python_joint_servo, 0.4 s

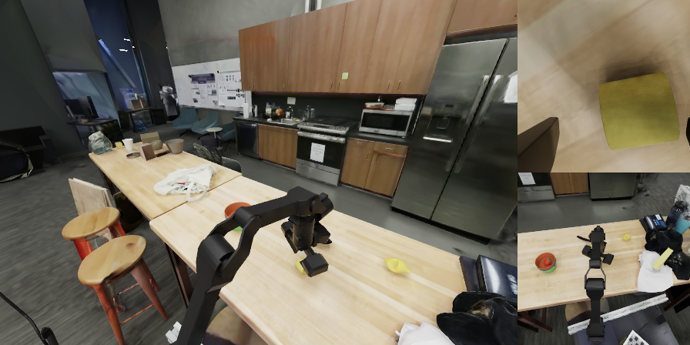R joints -21 118 107 -74 -3 22, 392 -137 43, 9 2 -100, -67 -74 -8, 64. Camera -45 -255 566, 77 46 -43, 50 -87 -4
arm.servo_j([-0.359, 2.064, 1.868, -1.295, -0.050, 0.377])
arm.gripper.move(0.064)

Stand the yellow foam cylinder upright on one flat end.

arm.servo_j([-0.452, 2.097, 1.944, -1.375, -0.221, 0.927])
arm.gripper.move(0.063)
